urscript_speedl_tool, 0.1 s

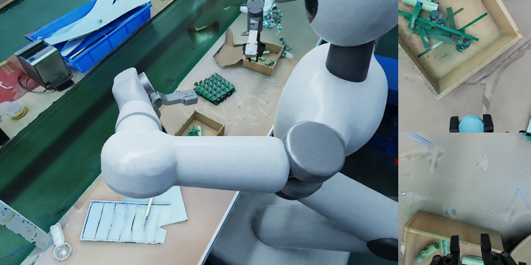R 227 826 981, 12 99 -2, -98 12 15, 21. L -102 815 561, 26 96 6, 43 -6 -90, 24. Camera 933, 0 81 59, 100 0 0

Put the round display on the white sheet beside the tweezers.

speedl(in_tool([0.241, 0.120, -0.016, -0.10, -0.02, -0.09]), a=5) # right
rq_move(201) # right
speedl(in_tool([-0.227, 0.085, -0.031, 0.20, -0.25, -0.99]), a=5) # left
rq_move(184) # left
